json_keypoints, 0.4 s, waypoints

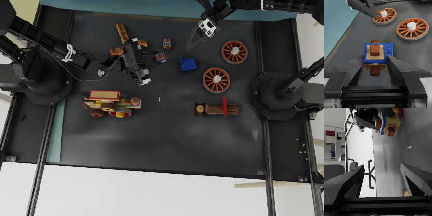R 88 -82 201, -63 66 -41, 52 -4 -85, 54. L 58 20 166, 46 -82 -33, -88 -37 -29, 31. Camera -307 -14 811, 27 1 -96, 7 -100 1
{"right": {"points": [163.7, -161.6, 250.6, 69.1, -81.0, 232.8, 107.7, -83.6, 169.7]}, "left": {"points": [3.0, 119.3, 205.6, 35.5, 11.0, 158.0, 80.2, 29.8, 173.0]}}

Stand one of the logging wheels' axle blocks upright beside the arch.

{"right": {"points": [163.0, -160.4, 252.7, 67.6, -80.6, 235.1, 106.6, -82.7, 171.7]}, "left": {"points": [22.3, 207.0, 131.1, 66.4, 111.6, 72.4, 83.8, 121.5, 72.7]}}
